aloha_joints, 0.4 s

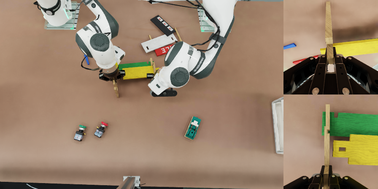R joints 33 27 8 -106 -4 133 -147, 487 -114 117, -3 0 -100, -16 99 0, 11. L joints -29 36 -4 -92 -21 110 -27, 459 109 120, -44 -15 -89, 6 -99 13, 11. Camera 891 38 1033, -34 -1 -94, -1 100 0
[-0.506, 0.625, -0.078, -1.611, -0.370, 1.925, -0.463, 0.13, 0.572, 0.467, 0.140, -1.856, -0.076, 2.322, -2.560, 0.12]

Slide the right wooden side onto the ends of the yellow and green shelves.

[-0.500, 0.601, -0.077, -1.649, -0.367, 1.949, -0.434, 0.00, 0.587, 0.468, 0.133, -1.846, -0.094, 2.318, -2.540, 0.00]
